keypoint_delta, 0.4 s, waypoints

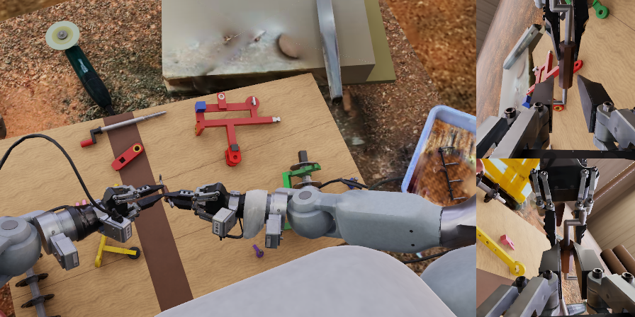R -144 903 217, -99 4 13, 5 -80 60, 13. L -167 913 233, 79 42 45, -6 78 -62, 22. Camera 1213, 0 95 32, 100 0 0

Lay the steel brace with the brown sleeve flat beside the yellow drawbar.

R498502499501499495497517478 L453478473496507497499499501
